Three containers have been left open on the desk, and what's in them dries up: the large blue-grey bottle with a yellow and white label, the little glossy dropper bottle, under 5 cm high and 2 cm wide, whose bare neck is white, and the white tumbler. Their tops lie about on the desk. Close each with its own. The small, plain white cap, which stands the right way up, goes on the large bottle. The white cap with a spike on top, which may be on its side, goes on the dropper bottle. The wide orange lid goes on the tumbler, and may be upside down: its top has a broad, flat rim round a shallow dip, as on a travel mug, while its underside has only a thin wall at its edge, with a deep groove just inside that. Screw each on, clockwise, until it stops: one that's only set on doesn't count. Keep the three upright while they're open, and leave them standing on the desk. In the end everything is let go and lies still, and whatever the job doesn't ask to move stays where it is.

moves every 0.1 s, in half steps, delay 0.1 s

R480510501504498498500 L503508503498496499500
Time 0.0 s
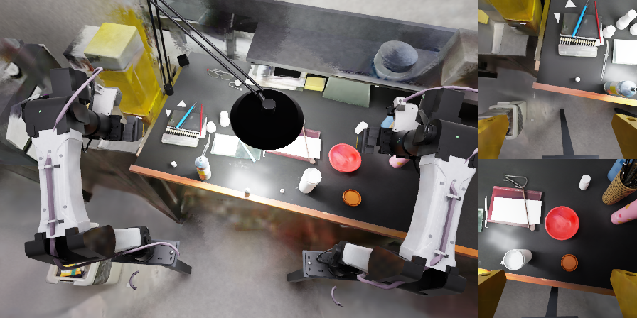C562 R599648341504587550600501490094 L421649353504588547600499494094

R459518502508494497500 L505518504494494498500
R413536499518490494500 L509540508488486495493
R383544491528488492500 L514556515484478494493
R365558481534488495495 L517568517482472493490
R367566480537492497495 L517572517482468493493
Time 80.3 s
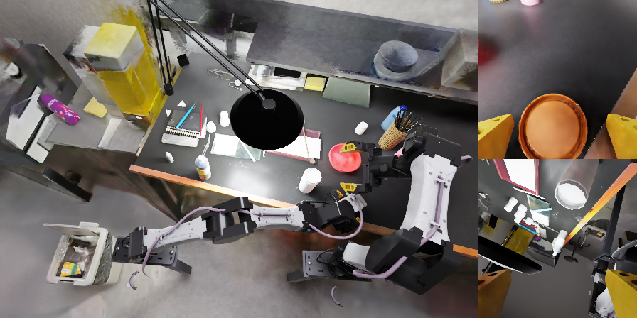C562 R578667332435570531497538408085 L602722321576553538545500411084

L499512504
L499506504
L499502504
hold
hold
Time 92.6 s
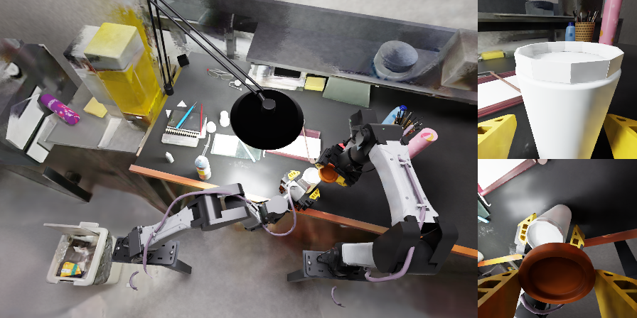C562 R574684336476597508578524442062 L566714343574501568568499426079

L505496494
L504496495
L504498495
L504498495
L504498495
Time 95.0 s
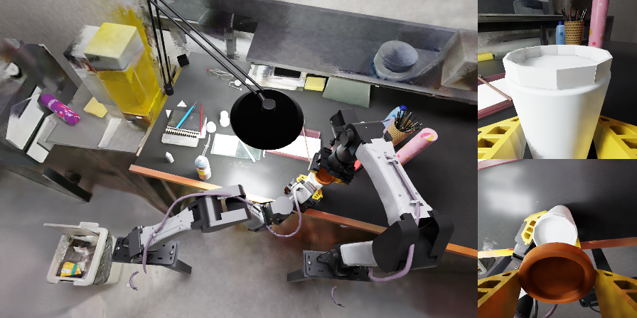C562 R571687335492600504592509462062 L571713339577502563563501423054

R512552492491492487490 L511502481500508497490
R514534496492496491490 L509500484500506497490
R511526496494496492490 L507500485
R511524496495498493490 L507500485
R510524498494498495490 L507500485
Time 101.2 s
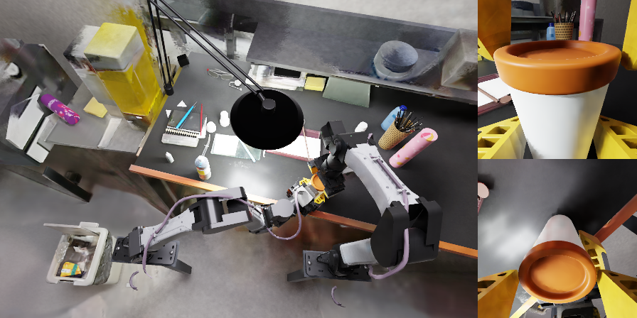C562 R572700335496600500539502408077 L573713336580501560560500420054

R503500505500422497500
R503498508503390497500
R505498510503374497500
R505498510503366497500
R505498510504362498500
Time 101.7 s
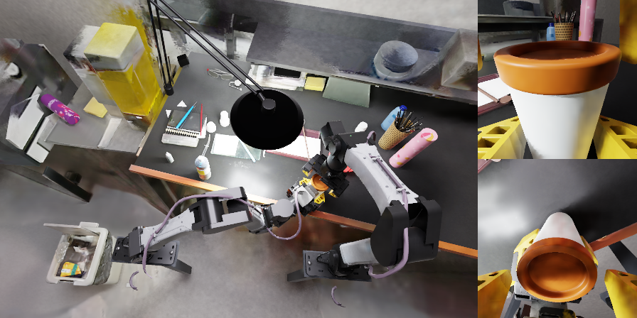C562 R571700334495600499577503436084 L573713336580501560560500420054

R505498510504398498500
R504496511503436497500
R505496510501466496500
R504496511501482496500
R504496511501488496500
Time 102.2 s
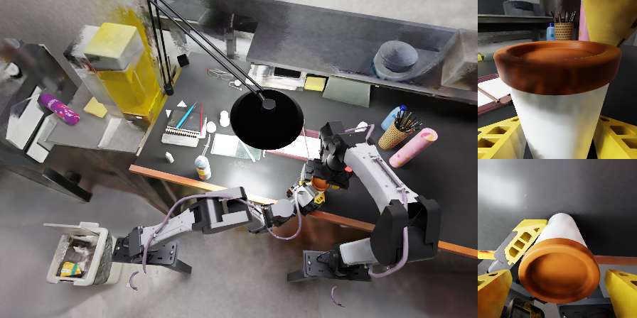C562 R571700334495600498598504479084 L573713336580501560560500420054

R504496511501492496500
R504496511501494496500
R505498507
R505498504
R503498503
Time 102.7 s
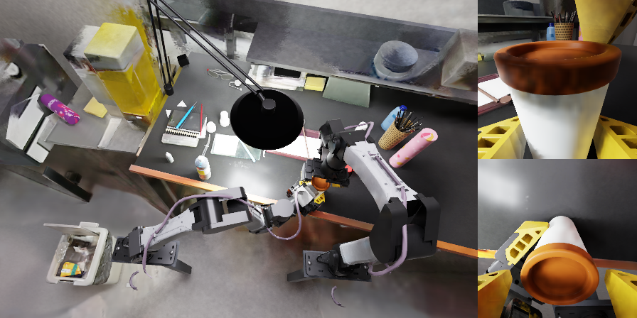C562 R571700335496600498599504483084 L573713336580501560560500420054

hold
hold
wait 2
R500500497
R500504494
R498506496500502500468
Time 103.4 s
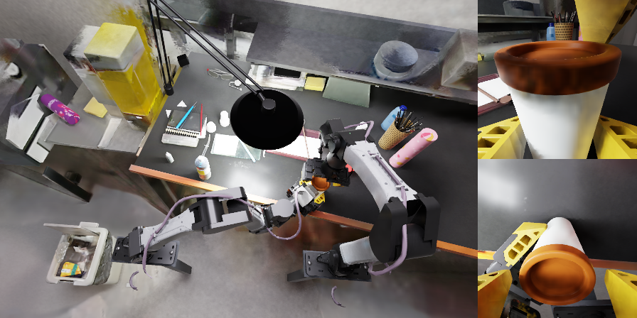C562 R572700335497600499599502483084 L573713336580501560560500420054

R500510494500502500468
R501510493499502502485
R501510493499502502490
R499510492499502502490
R498510493499500502490
R498524493
R497532492
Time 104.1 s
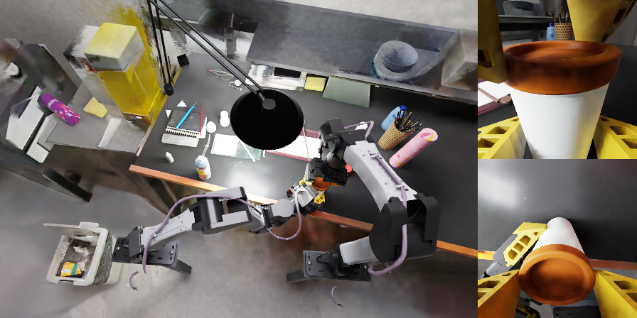C562 R572700335497600499599502483062 L573713336580501560560500420054

R498532490
R499530492494502500490
R499528492492526501490
R499526492490552499490
R499524492490576499490
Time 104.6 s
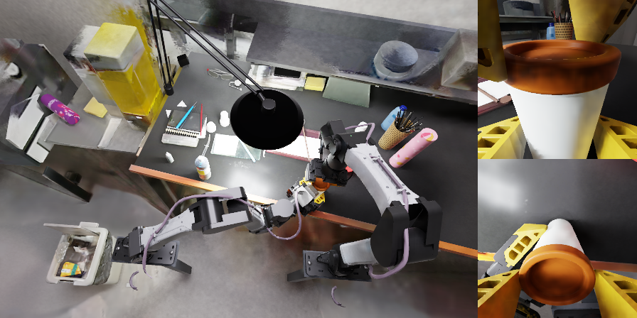C562 R572700335497600502598503480062 L573713336580501560560500420054

R499526492489590501490
R499524492490596502490
R499524492490598502490
R497520492490598502490
R497514492490600502490
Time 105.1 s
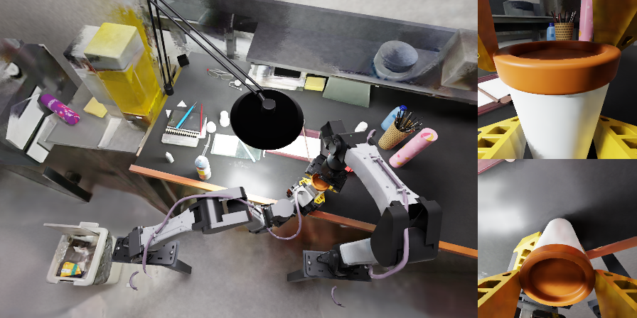C562 R572700335498600501578503437062 L573713336580501560560500420054

R497514492490600502490
R495516493490600502490
R495516493493574502490
R495518493493548502490
R495518493493526502490
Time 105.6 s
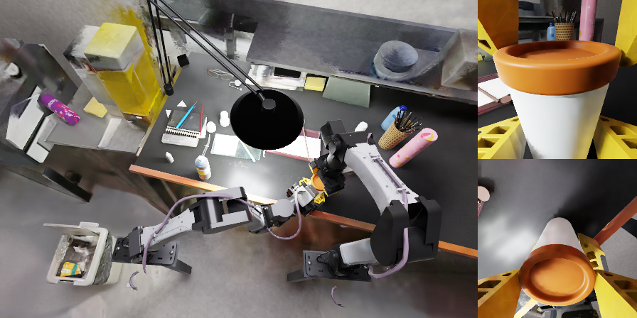C562 R572700335498600501537501407062 L573713336580501560560500420054

R497518492493516502490
R500500500500500500490
hold
hold
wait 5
R500500500496500502523
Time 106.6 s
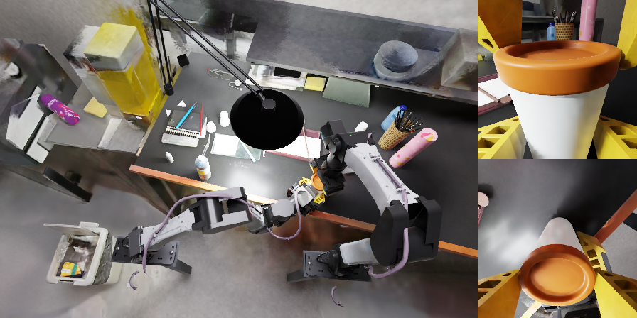C562 R572700335498600501533501405062 L573713336580501560560500420054

R500500500493500502523
R497500500495460503515
R497494503499418504500
R498490506503386505500
R498490506503370505500
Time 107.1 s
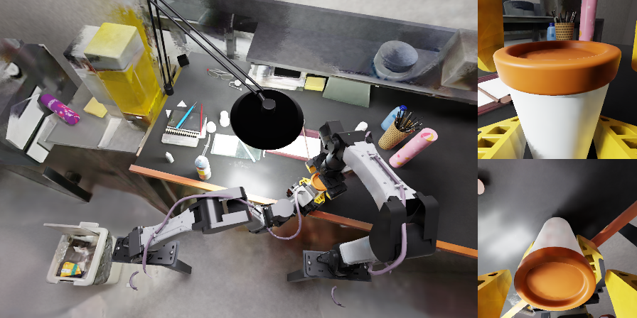C562 R572701335498600498552499415084 L573713336580501560560500420054

R499492504503362505500
R499492504503358505500
R499492504503398505500
R499492504502438504500
R499492504502470504500
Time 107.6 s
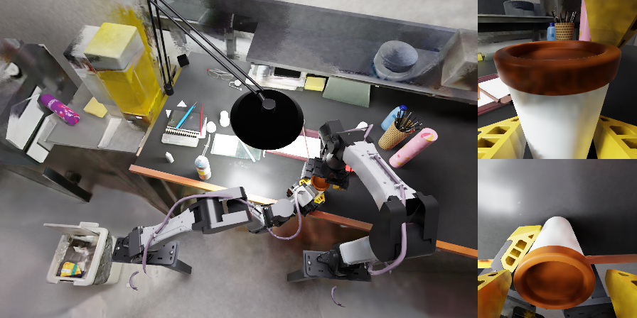C562 R572701335498600498596501474084 L573713336580501560560500420054

R498492506502486504500
R498492506500494503500
R497492503
R497492503
R499494502
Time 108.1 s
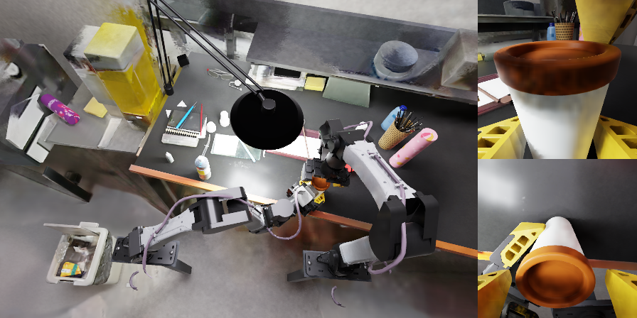C562 R572700335498600498599502484084 L573713336580501560560500420054

R500496503
hold
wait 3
R498500499
R498502496
R498506496500500500467
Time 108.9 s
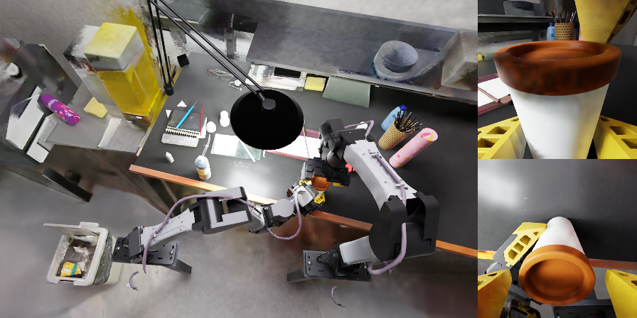C562 R572700336497600498599503483084 L573713336580501560560500420054

R498508496500500500467
R500508494500500500485
R500508494500500500490
R500508494500500500490
R500508494500500500490
R498522493
R498530493
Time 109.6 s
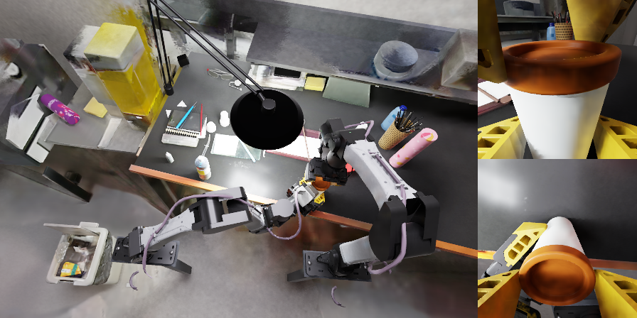C562 R572700336497600498599503483062 L573713336580501560560500420054

R499530492
R499530492
R498528493493526499490
R498524493493552499490
R498522493491578498490
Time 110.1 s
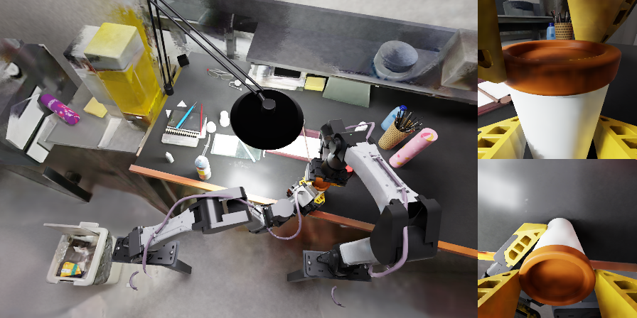C562 R572700335496600500598504481062 L573714336580501560560501420054

R498522493491594498490
R500522494491614498490
R498524493491628498490
R498528493491616498490
R498532493490610499490
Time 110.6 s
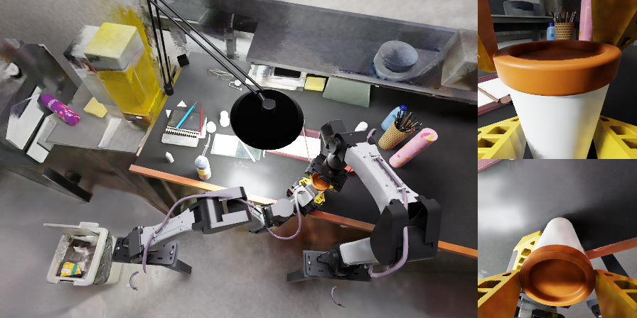C562 R572700336497600501579503439062 L573714336580501560560500420054

R498534493490610499490
R498534493490614499490
R497536495490608499490
R498532493490596499490
R500500500500500500490
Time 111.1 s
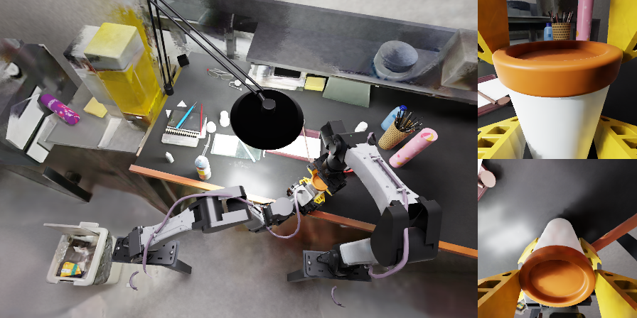C562 R573700335499600501554502416062 L574714336582501557557500418055

R500500500500500500490 L497500500500492500490
L497500500500492500490
hold
hold
hold
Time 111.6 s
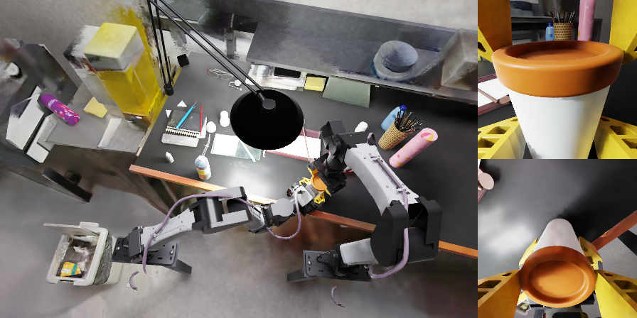C562 R572700335498600501553502415062 L573714336581501559559500419055

R500502503500506500490
R502500501500506500490
R500502503497506500490
R499508502493506502490
R499510502493528502490
R499512502493548502490
R500512500493570502490
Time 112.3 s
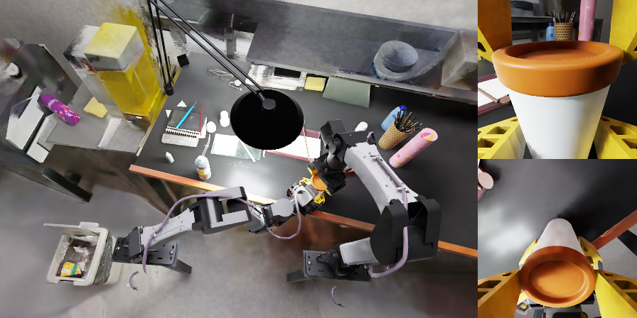C562 R572700335498600500553501415062 L573714336581501559559500419055

R500500500500500500490
R500500500500500500490
hold
hold
hold
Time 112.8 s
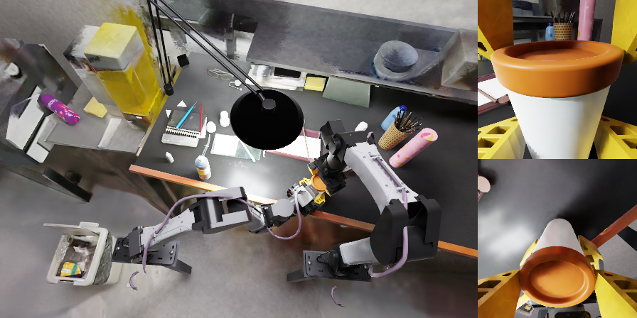C562 R573700335499600500549500413062 L574714336581501559559500419055

R499500502500500500514 L499500502502498501514
R499500502500500500513 L499500502502500501512
R500500500500498500509 L500500503502500501507
R501500498500494500500 L499500507
R501498498500492500500 L499500507
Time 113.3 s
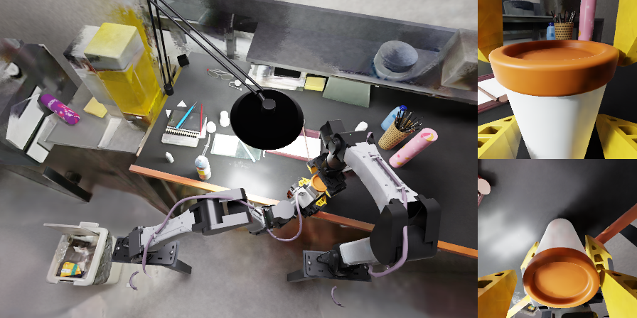C562 R572700335498600500546501411074 L573714335580501560560500420066

R501500498500492500500 L500500506
R501492498500494500500 L495498496499504502500
R501484498 L488498492
R501468498500496500507 L470494479495502506505
R500454503503498500507 L460488470493502508505
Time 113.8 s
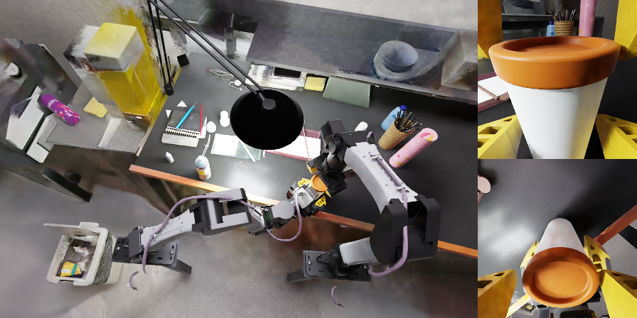C562 R572699335498600499548500412076 L572715335580503560560501420066

R499456507 L467470474493502502500
R500464506 L475460471494502498505
R500470503 L477468472494500498500
R502474501 L474476475493500499500
R500474503 L476480482494498498500
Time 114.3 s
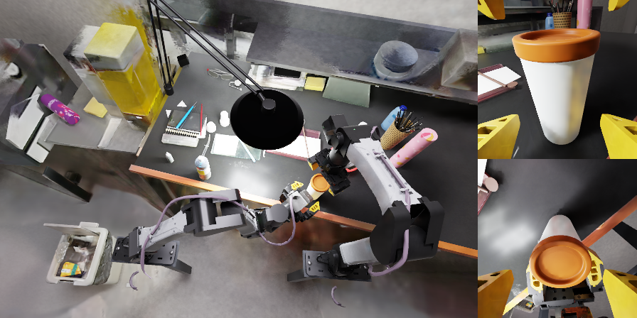C562 R572694335498600499549500413081 L566715330580509559559503419073

R502476501 L479478484493498496500
R502478501 L482478487494498495500
R500480500 L483476486494498495500
R500482500 L482476484495498496500
R502482501 L482476484494500498500
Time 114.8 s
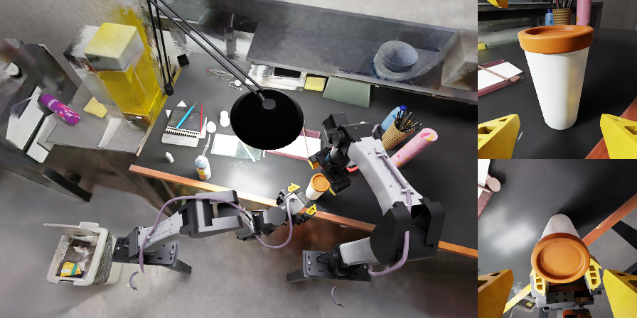C562 R572693335498600499549500413081 L563714328580512559559503419073

R502484501 L486476488495500496500
R502484501 L491478492495498493500
R502486501 L492480493495498493500
R500490500 L492482493497498495500
R500494500 L494482495497500495500
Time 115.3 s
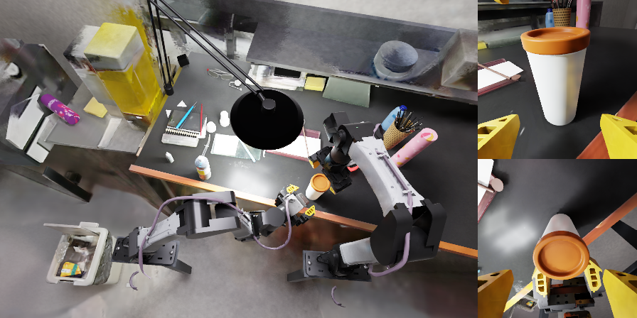C562 R572691336498600500549501413081 L562714327580513559559503419073

L494482495497500495500
L495482496497500495500
L497486497
L498494499
hold
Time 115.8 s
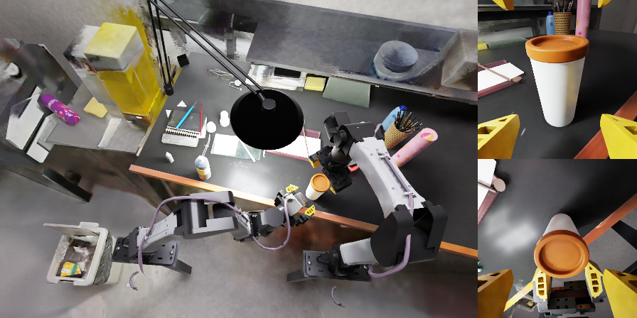C562 R572691336498600501549502413081 L561711326580512559559501419073

hold
hold
hold
hold
hold
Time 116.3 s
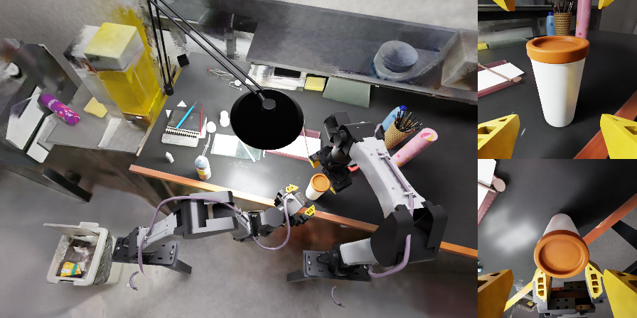C562 R572691336498600501549502413081 L561711326580512559559500420073

hold
hold
hold
hold
hold
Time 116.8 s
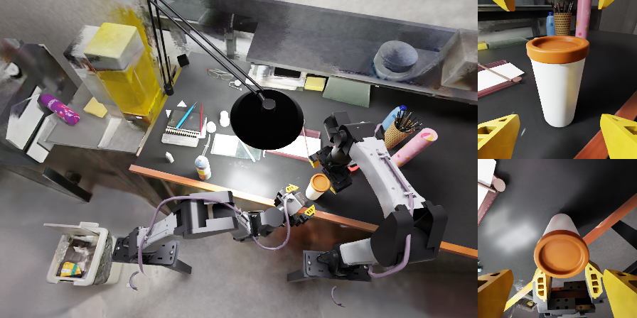C562 R572691336498600501549502413081 L561711326580512559559500420073

hold
hold
hold
hold
hold
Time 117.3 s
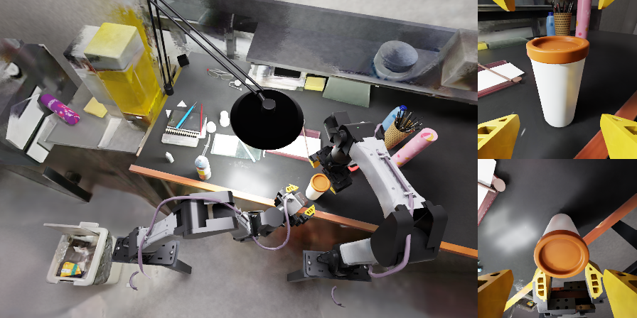C562 R572691336498600501549502413081 L561711326580512559559500420073

done
